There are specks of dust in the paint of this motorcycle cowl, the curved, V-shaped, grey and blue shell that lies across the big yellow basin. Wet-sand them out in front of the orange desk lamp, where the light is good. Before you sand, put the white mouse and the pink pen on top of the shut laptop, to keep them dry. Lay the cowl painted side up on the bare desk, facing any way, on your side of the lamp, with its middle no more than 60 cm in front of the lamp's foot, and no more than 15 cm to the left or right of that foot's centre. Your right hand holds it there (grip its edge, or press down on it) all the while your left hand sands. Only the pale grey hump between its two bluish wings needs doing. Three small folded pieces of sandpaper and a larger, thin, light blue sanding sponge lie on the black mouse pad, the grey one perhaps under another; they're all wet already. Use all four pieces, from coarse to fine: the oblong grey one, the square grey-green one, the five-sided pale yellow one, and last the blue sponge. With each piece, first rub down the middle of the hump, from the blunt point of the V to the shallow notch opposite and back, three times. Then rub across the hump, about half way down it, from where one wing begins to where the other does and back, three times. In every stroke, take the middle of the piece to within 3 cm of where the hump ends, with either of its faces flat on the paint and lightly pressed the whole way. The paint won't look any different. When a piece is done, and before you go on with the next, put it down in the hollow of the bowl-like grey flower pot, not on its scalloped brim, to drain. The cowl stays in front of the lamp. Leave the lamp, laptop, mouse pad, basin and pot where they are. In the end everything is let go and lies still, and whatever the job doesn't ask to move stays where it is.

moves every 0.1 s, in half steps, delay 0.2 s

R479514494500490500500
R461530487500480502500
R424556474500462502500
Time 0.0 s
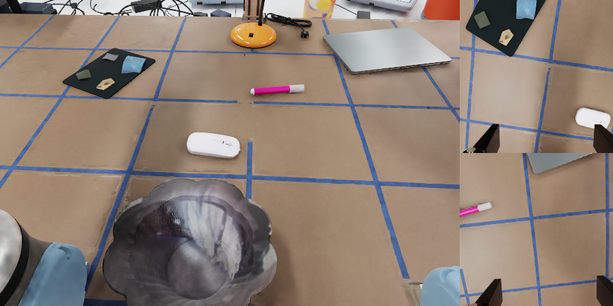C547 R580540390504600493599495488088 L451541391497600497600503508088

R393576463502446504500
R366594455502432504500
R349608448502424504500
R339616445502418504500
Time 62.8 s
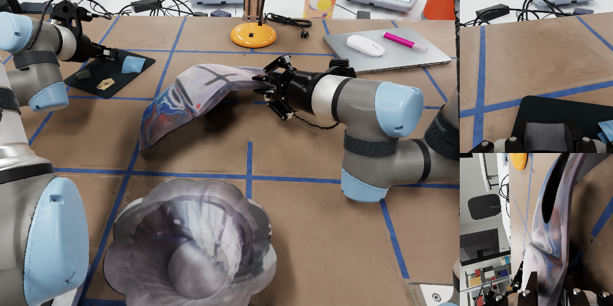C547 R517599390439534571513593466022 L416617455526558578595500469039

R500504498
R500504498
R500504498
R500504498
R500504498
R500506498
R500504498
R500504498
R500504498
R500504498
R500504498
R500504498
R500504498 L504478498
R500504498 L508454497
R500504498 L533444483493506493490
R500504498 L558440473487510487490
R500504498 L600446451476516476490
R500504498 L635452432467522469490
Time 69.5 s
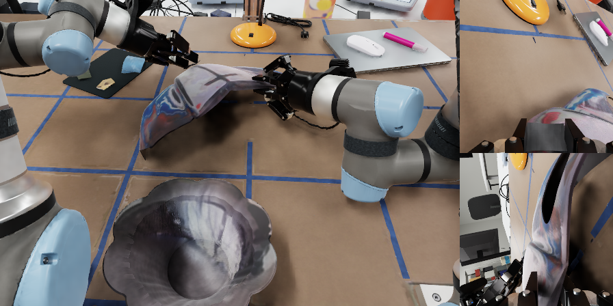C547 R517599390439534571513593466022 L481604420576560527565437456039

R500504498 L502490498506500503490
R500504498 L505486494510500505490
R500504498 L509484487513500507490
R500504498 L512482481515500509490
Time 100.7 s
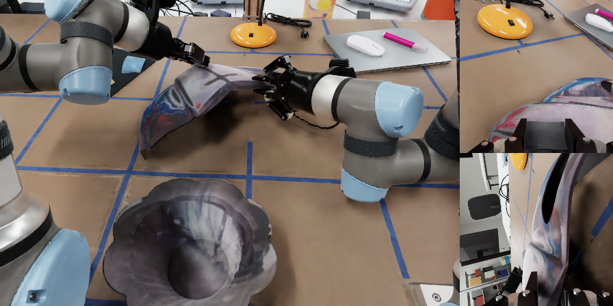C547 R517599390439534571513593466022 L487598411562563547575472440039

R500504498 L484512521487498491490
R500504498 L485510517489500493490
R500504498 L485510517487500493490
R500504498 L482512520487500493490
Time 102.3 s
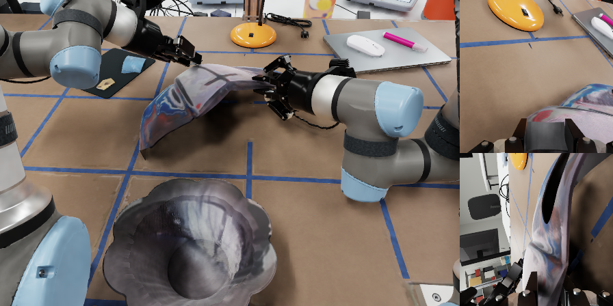C547 R517599390439534571513593466022 L483602418569563537571454446039

R500504498 L493506509496498498490
R500504498 L493504507496498496490
R500504498 L493504507496500496490
R500504498 L493504507496500496490
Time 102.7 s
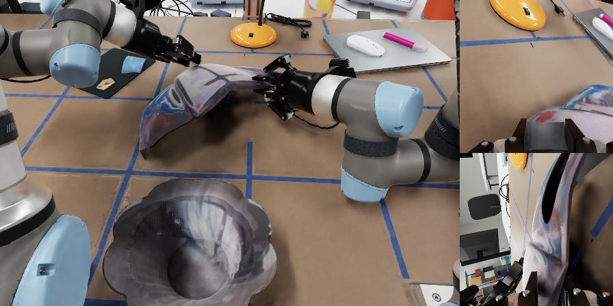C547 R517599390439534571513593466022 L482603419569562536570452447039

R500504498 L493504509
R500504498 L493504509496500496490
R500504498 L493504509
R500504498 L495502506496500498490
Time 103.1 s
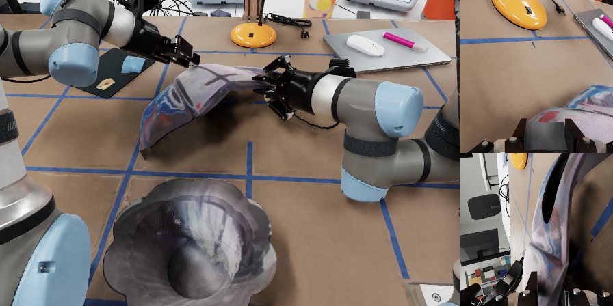C547 R517599390439534571513593466022 L482603419570562535570450448039

R500504498 L495502506496500498490
R500504498 L495502506
R500504498 L493504509496500498490
R500504498 L495502506
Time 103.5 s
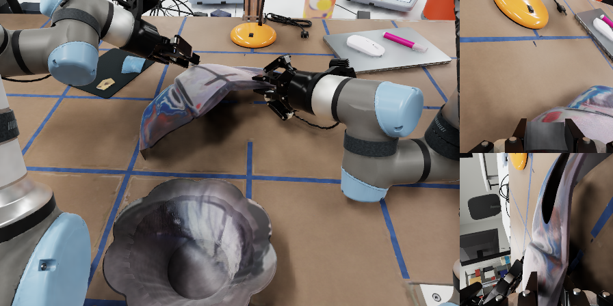C547 R517599390439534571513593466022 L481604420571562534569449449039

R500504498 L495502506
R500504498 L496500504
R500504498 L496500504
R500504498 L496500504
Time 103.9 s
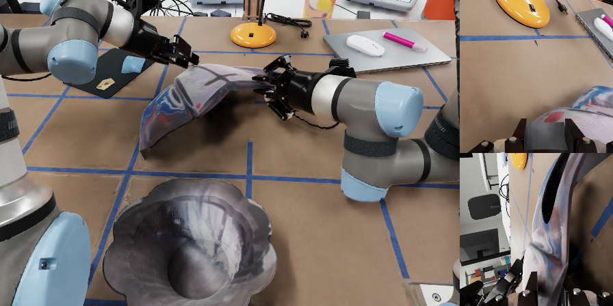C547 R517599390439534571513593466022 L481604420571562533569447450039

R500504498 L496500502
R500504498 L496500502
R500504498
R500504498
R500504498
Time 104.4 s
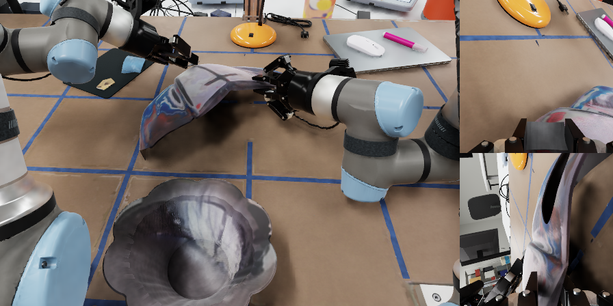C547 R517599390439534571513593466022 L481605421571562532569447450039

R500504498
R500504498
R500504498 L502500500
R500504498 L504498498496500496490
R500504498 L506496496494498495490
R500504498 L509492489494498495490
R500504498 L513488483494498495490
R500504498 L511490485
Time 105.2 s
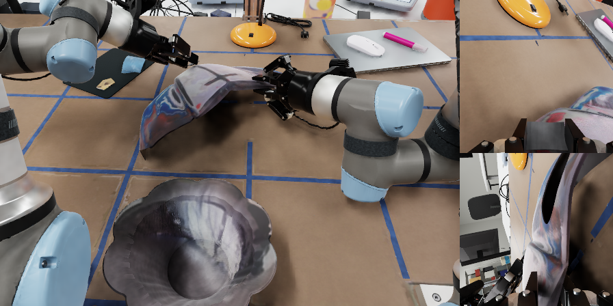C547 R517599390439534571513593466022 L481604421572562532568446451039

R500504498 L514488479500500500490
R500504498 L516488477502500502490
R500504498 L514490479
R500504498 L516490479508500505490
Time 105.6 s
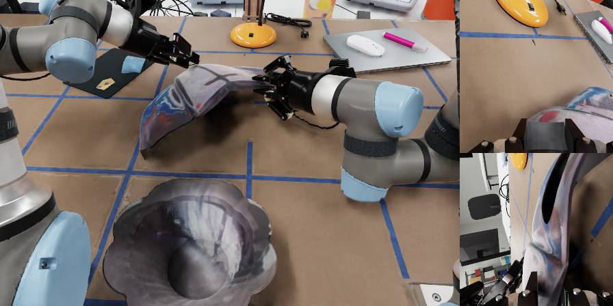C547 R517599390439534571513593466022 L482603419573561531568444452039

R500504498 L516490477511502509490
R500504498 L514492479511502507490
R500504498 L516492479511502509490
R500504498 L518492474513502509490
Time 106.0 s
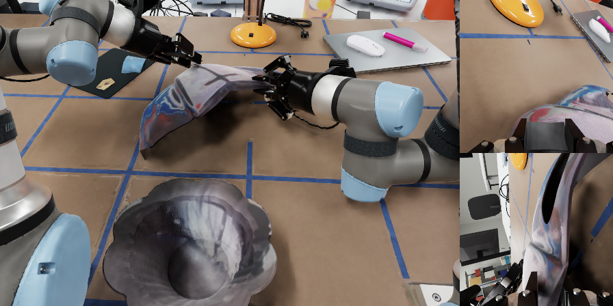C547 R517599390439534571513593466022 L483602417571561533569447450039

R500504498 L516494479511500509490
R500504498 L518492476511500509490
R500504498 L518492474511500509490
R500504498 L518492474511500509490
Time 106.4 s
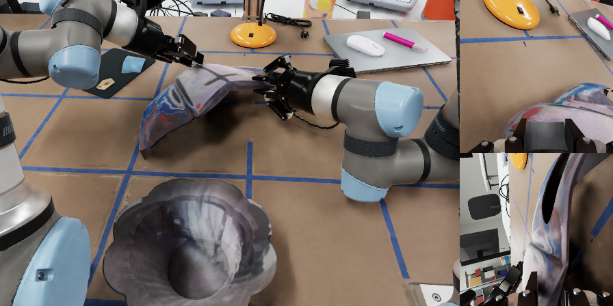C547 R517599390439534571513593466022 L484600415569562537570452447039

R500504498 L521490468513500511490
R500504498 L523490468515502511490
R500504498 L520492472511502509490
R500504498 L518494472511502507490
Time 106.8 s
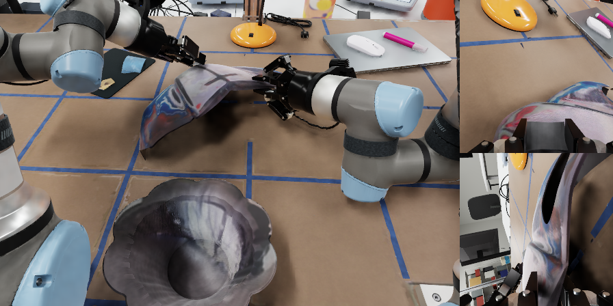C547 R517599390439534571513593466022 L486599413567563539572457446039

R500504498 L520492472511502507490
R500504498 L520494472511500507490
R500504498 L523490466513500509490
R500504498 L525492464511500509490
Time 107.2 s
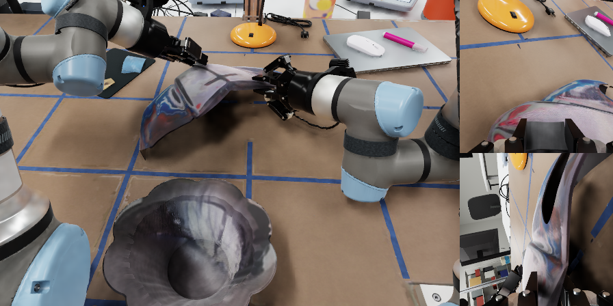C547 R517599390439534571513593466022 L487598412566563542573461444039

R500504498 L523492466509502507490
R500504498 L521494468509502507490
R500504498 L521494468509502507490
R500504498 L521494468509500507490
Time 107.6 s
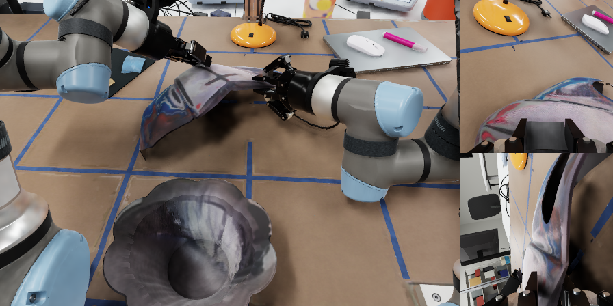C547 R517599390439534571513593466022 L489597408563563545574467442039

R500504498 L518496472506500505490
R500504498 L521496468508500505490
R500504498 L521496468508500505490
R500504498 L521496468506502505490
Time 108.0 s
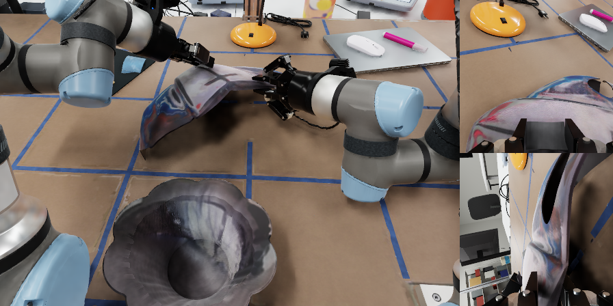C547 R517599390439534571513593466022 L491596406562563547575471441039

R500504498 L520496470506502505490
R500504498 L520496470504502506490
R500504498 L520496470504500506490
R500504498 L520496470506500505490
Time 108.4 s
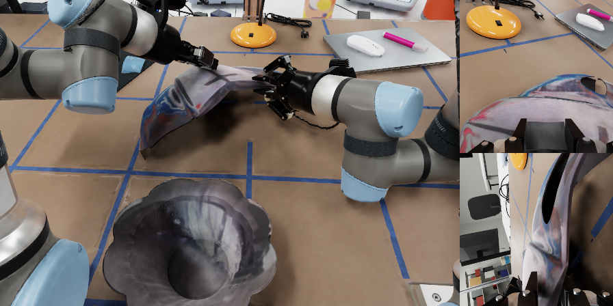C547 R517599390439534571513593466022 L493595403560562550576475439039

R500504498 L518496472504500504490
R500504498 L518496470504500504490
R500504498 L520496470
R500504498 L520496470504500504490
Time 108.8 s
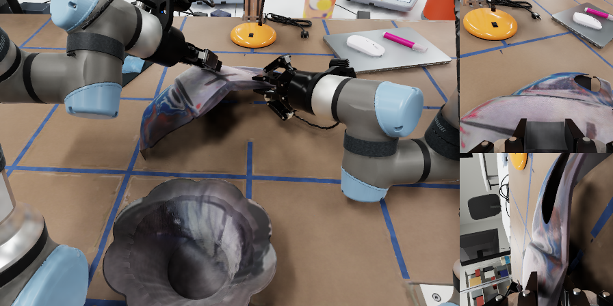C547 R517599390439534571513593466022 L495594400559562551576478439039

R500504498 L520496470
R500504498 L516496475
R500504498 L516496475502502504490
R500504498 L516496475
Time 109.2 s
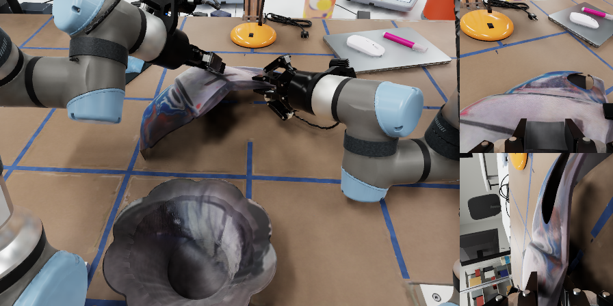C547 R517599390439534571513593466022 L497594397558562553576480439039

R500504498 L518496472504502504490
R500504498 L516498475
R500504498 L516498475504500504490
R500504498 L514498477504500504490
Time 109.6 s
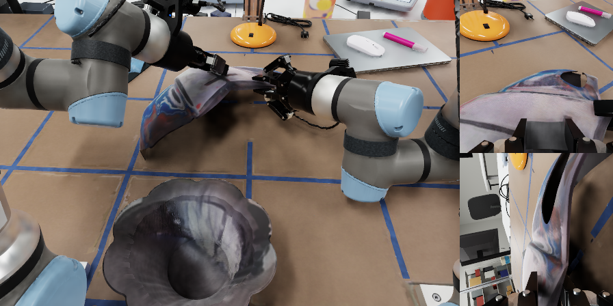C547 R517599390439534571513593466022 L499593394558562553576482438039

R500504498 L514498477506500503490
R500504498 L512498479504500504490
R500504498 L512498481506500503490
R500504498 L510500481504500504490
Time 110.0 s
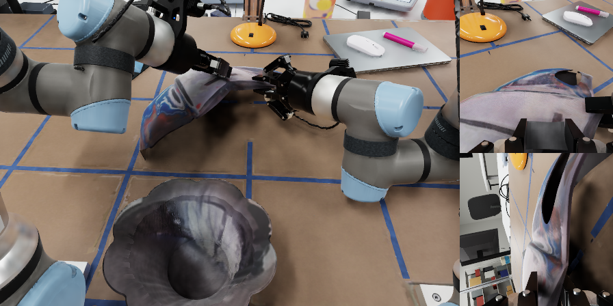C547 R517599390439534571513593466022 L500593392557562554576485437039

R500504498 L511500483504500504490
R500504498 L511500483504500504490
R500504498 L509500485
R500504498 L509500485504500504490
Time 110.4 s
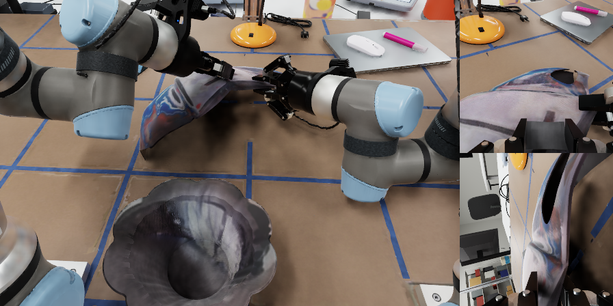C547 R517599390439534571513593466022 L502592390556561556577487437039

R500504498 L509500487
R500504498 L507502487
R500504498 L507502489504500504490
R500504498 L505502490
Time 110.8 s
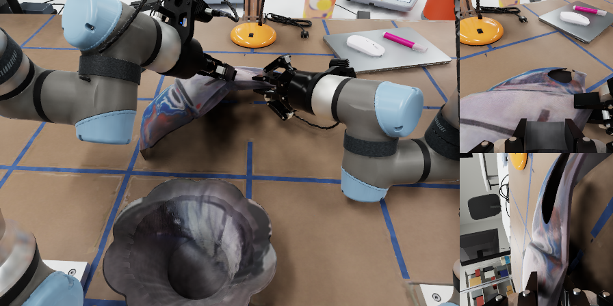C547 R517599390439534571513593466022 L502592389555561557577489437039

R500504498 L505502490
R500504498 L505502490
R500504498 L505502490502500502490
R500504498 L505502490
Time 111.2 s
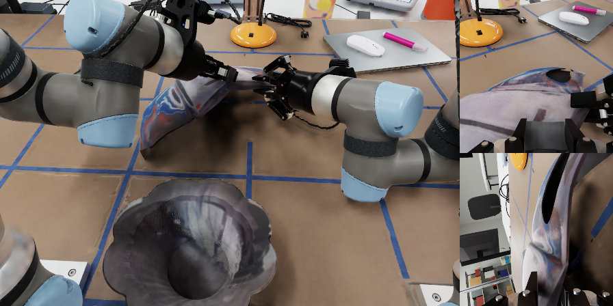C547 R517599390439534571513593466022 L503592388554561558577491437039

R500504498 L505502490502500502490
R500504498 L505504490
R500504498 L507504489502500502490
R500504498 L505504490
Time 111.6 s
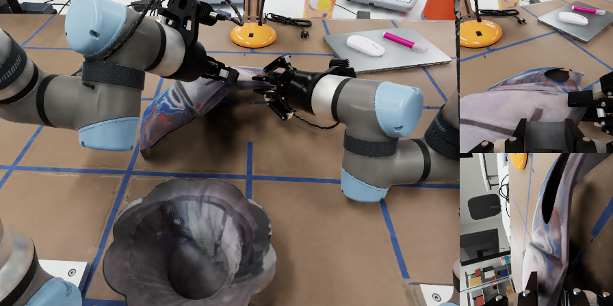C547 R517599390439534571513593466022 L504592387554560559577492437039

R500504498 L505504492
R500504498 L503504492
R500504498 L503504494
R500504498 L501504494
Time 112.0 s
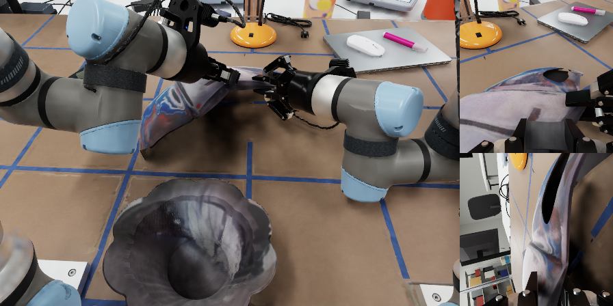C547 R517599390439534571513593466022 L504592387554560560577494437039

R500504498 L502504496
R500504498 L502504496
R500504498 L502504496
R500504498 L502504496
R500504498 L502504496
R500504498 L502504496
R500504498 L502504496
R500504498 L502504496
R500504498 L500504498500502502490
R500504498 L498504500502502504490
R500504498 L494506504
R500504498 L493506507504500504490
R500504498 L491504511
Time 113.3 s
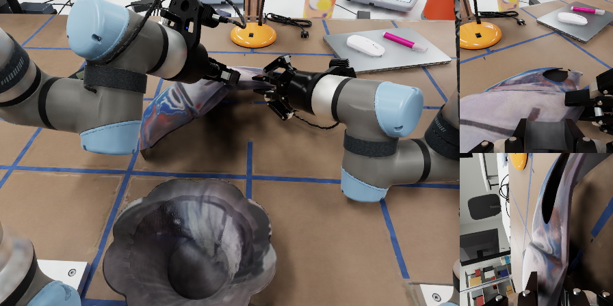C547 R517599390439534571513593466022 L504592386554560560577494436039

R500504498 L489504513
R500504498 L487504515498500500490
R500504498 L487504515
R500504498 L487504515494500499490
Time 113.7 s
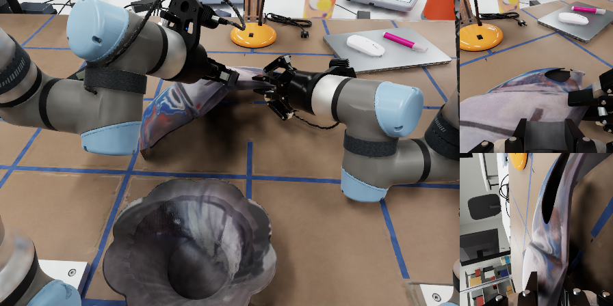C547 R517599390439534571513593466022 L503592387553559560577496436039

R500504498 L487504515494500499490
R500504498 L487504515494498497490
R500504498 L485504517492498497490
R500504498 L485506515492498497490
